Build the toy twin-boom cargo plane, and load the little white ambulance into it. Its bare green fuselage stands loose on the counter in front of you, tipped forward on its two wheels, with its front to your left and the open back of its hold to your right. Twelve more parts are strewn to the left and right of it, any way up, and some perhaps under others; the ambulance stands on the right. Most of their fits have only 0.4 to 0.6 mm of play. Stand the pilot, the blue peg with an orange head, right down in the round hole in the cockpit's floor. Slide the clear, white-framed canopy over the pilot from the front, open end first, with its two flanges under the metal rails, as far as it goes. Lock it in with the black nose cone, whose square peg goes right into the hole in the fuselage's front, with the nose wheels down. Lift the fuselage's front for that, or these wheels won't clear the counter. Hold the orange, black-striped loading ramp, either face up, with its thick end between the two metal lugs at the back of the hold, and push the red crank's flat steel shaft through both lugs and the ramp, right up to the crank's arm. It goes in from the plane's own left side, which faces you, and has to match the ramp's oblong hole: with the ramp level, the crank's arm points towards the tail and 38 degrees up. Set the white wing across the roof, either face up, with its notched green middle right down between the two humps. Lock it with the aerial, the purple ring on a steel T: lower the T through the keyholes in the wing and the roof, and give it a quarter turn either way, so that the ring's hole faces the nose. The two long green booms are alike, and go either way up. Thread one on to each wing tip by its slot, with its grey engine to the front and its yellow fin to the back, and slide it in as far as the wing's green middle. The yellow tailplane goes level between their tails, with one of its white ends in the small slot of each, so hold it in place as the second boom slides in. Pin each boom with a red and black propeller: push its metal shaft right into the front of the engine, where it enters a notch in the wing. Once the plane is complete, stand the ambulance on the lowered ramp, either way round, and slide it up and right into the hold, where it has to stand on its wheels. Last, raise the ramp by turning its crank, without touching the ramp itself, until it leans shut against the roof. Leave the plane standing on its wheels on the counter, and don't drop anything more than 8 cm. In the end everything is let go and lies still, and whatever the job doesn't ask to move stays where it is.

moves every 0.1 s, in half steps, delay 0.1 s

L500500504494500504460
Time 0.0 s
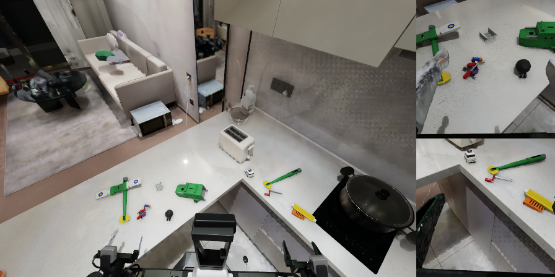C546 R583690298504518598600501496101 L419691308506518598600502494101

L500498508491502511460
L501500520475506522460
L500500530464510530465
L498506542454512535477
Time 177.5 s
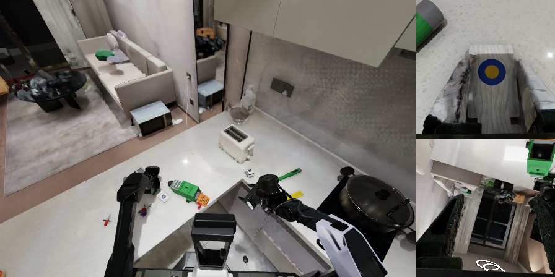C546 R538684349458567561431520430065 L391742404432548555563501578044

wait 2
L502502500498500500533
L502502500498500500533
L498500498500500500524
L494500498500498502506
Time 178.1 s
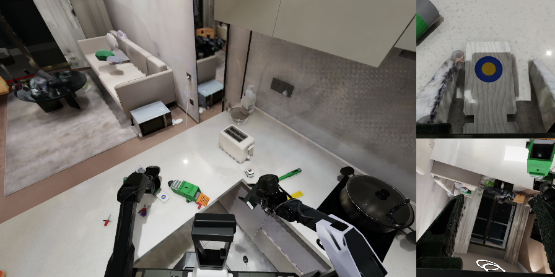C546 R538684349458567561431520430065 L392742404433549555564500577072

L494500496
L494500496
L494500496
L498496494
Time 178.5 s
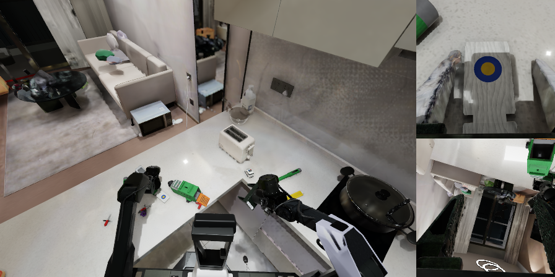C546 R538684349458567561431520430065 L392742405433549556564500577075

L503494490
L517480481
L527468476498500498500
L535458480495502490500
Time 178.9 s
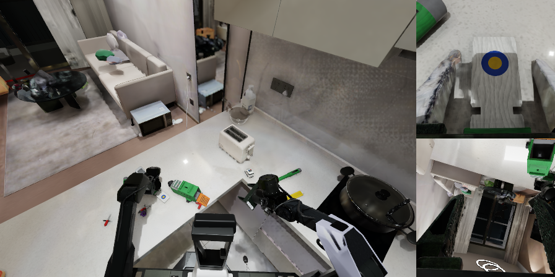C546 R538684349458567561431520430065 L393742401432550553563502578075

L535452488493500484500
L531450490488498473500
L530452496484498465500
L528450496480496461500
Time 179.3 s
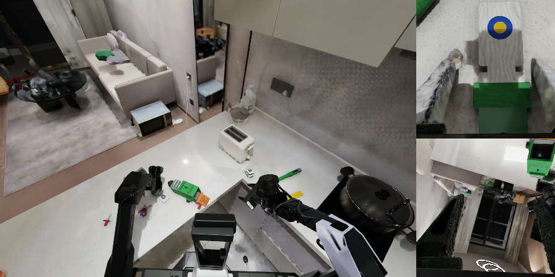C546 R538684349458567561431520430065 L400741395440567544563505578075

L526452494480496459500
L524454495480496459500
L522456495480494459500
L514462503488496471500
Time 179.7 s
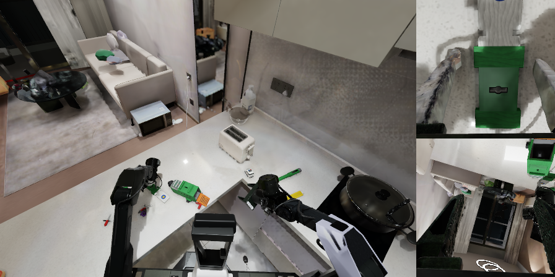C546 R538684349458567561431520430065 L407737389463589525563504578075

L507472510495496482500
L501482510500498492500
L499484514
L497482516508500502500
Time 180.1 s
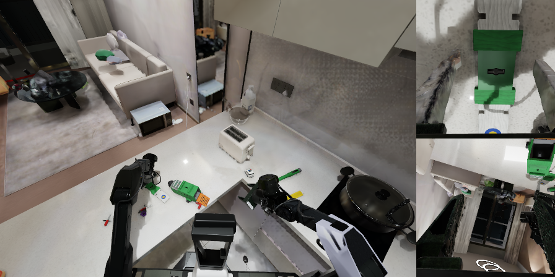C546 R538684349458567561431520430065 L409735388473595517562504579075

L497482516510500501500
L497482516510498499500
L497480514508498500500
L497482512506500502500
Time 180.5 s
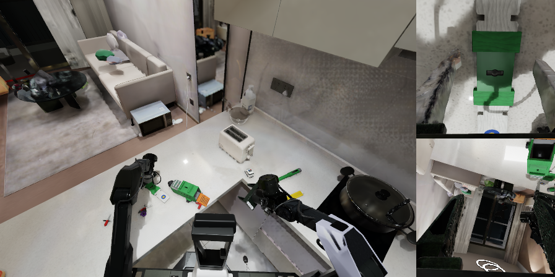C546 R538684349458567561431520430065 L409735389473595518561503579075

L498486508
L500494504
hold
hold
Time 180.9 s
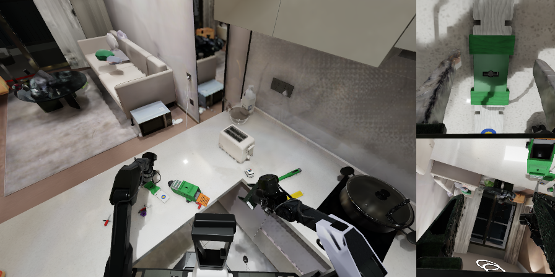C546 R538684349458567561431520430065 L408733390473594520561501579075

hold
L498508500
L494518502500502500500
L488532505500504502500
L482544507498504504500
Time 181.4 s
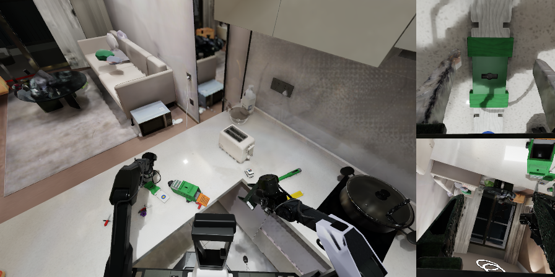C546 R538684349458567561431520430065 L408734391472594522562500578075

L484548503
L488544503
L490530503
L492522502
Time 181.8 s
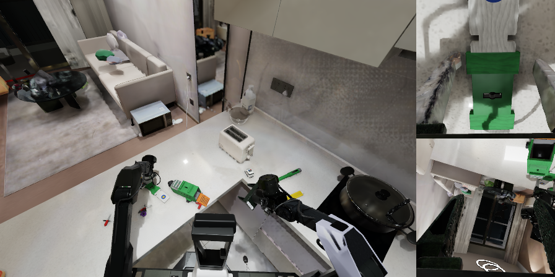C546 R538684349458567561431520430065 L406741392471593522563502577075

L496514500
L498508498
L500506498
L500504500
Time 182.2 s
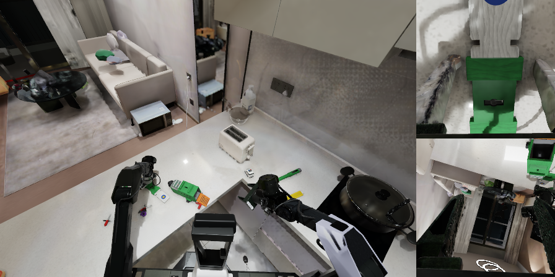C546 R538684349458567561431520430065 L405742393471593521563502577075

L500504500
L500504498
L498506498
L500504498
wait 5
L500504500500500498465
L500504500500500498465
L498502496498500500478
L498502496498500500488
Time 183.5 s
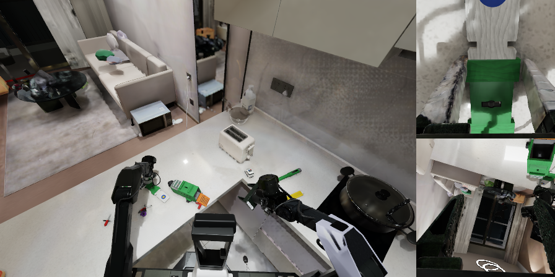C546 R538684349458567561431520430065 L405742393472593523563500577053

L498502496498500500488
L498502496498500500488
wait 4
L500492498
L500484500
L516458499502508502490
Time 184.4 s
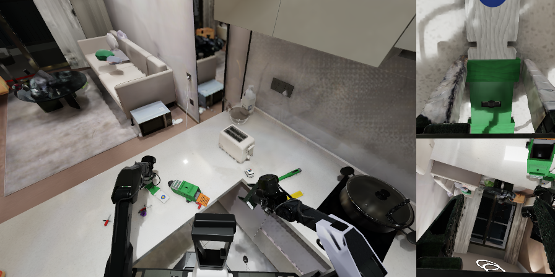C546 R538684349458567561431520430065 L405742392472594521563502577053

L532432504506516502490
L566406506510534503490
L593388513516548505490
L615392507518558505490
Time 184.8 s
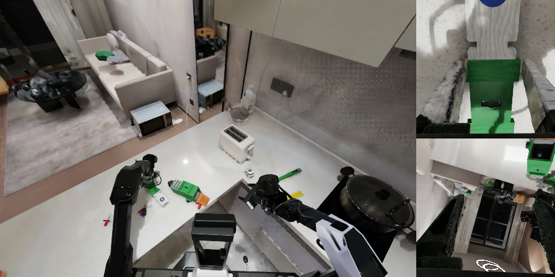C546 R538684349458567561431520430065 L410734389473594522574506567053

L622400503518562505490
L628412500518564507490
L632418498518566505490
L638432496516570505490
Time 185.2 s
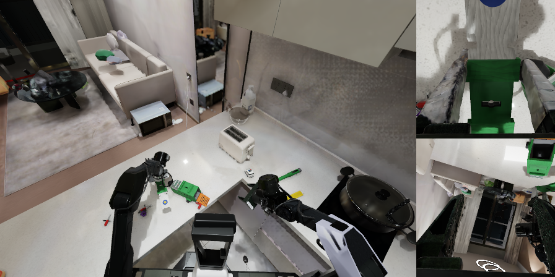C546 R538684349458567561431520430065 L432720388481591537595508530053

L640442494516570503490
L642460494516570501490
L640470492516568503490
L614488493514554501490
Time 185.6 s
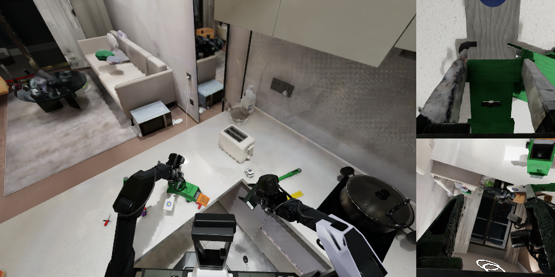C546 R538684349458567561431520430065 L456715386496588547598513483053

L594502494512542499490
L554510499508524498490
L530506502506510498490
L516492505506504496490
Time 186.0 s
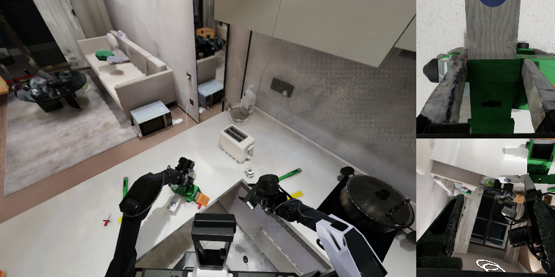C546 R538684349458567561431520430065 L469718384506587549590516460053

L516482507506502496490
L514478507508502496490
L514476507508502496490
L514478507508502496490
